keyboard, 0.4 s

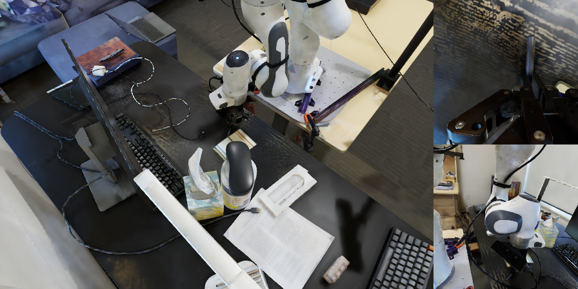R 58 934 674, -1 100 -1, 94 1 -33, 8. Camera 951, 0 85 53, 100 0 0

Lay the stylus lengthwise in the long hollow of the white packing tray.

> a3 r8 w8 e17 x8
